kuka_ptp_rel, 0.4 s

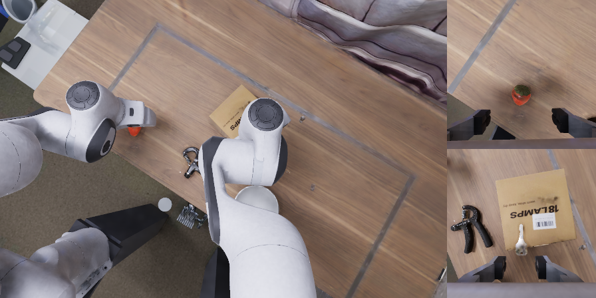R joints 16 26 9 -114 -6 140 5, 558 -4 146, 0 -1 -100, 93 -37 0, 39. L joints 10 10 3 -153 -2 163 27, 403 347 98, 0 0 -100, 55 -84 0, 78. Camera 395 -4 961, 12 6 -99, 53 -85 1

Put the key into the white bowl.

R: PTP_REL {A1 0.16, A2 2.81, A3 -0.25, A4 0.23, A5 -0.75, A6 2.51, A7 0.50}
R: GRIP(40.4)
L: PTP_REL {A1 0.25, A2 6.96, A3 -0.48, A4 1.98, A5 -0.83, A6 4.64, A7 -0.25}
